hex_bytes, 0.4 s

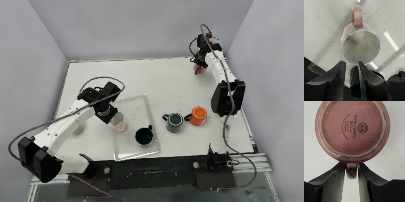R 277 748 690, 28 76 58, 85 8 -52, 18. L -212 749 349, -22 93 29, 59 -11 80, 20. Camera 919, -1 86 51, 100 1 0

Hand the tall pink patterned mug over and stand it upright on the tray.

7C773A5A992262293AFFF8338B278F59F7EC85DA29
